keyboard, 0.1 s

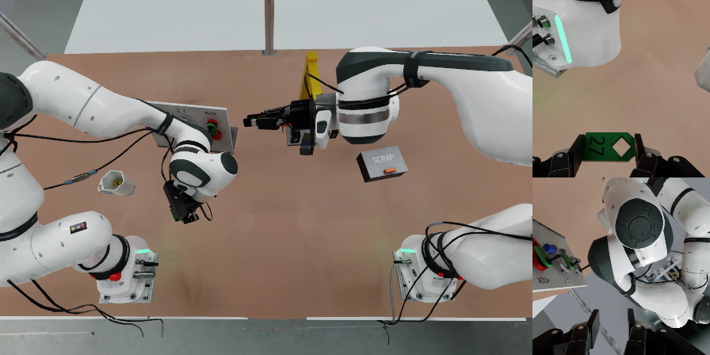R -50 557 376, -97 24 5, -20 -65 -73, 34. L -341 881 198, -66 71 -23, -46 -15 87, 55. Camera 935, -1 93 36, 100 1 0

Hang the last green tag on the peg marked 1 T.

L> a4 r1 w6 i2 e1 j1 x40
